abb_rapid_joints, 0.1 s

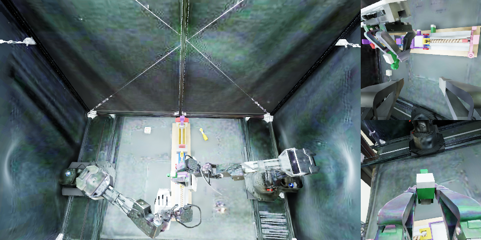R joints 2 -9 32 24 -3 -12, -19 20 256, -3 92 -40, 98 -5 -19, 22. L joints -31 22 -39 32 111 -20, -120 58 299, 50 -14 -86, -87 -2 -50, 56. Camera -208 17 1216, 45 -1 -89, 2 -100 2
T_ROB_R: MoveAbsJ [1.8,-8.6,31.7,23.9,-3.2,-11.6], vmax, fine, tool0;
T_ROB_R: g_MoveTo 21.7;
T_ROB_L: MoveAbsJ [-30.9,21.9,-38.7,32.0,111.5,-19.7], vmax, fine, tool0;
T_ROB_L: g_MoveTo 56.2;

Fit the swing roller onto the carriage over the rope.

T_ROB_R: MoveAbsJ [-1.1,-9.1,28.8,14.1,5.6,-12.7], vmax, fine, tool0;
T_ROB_R: g_MoveTo 0.0;
T_ROB_L: g_MoveTo 57.0;
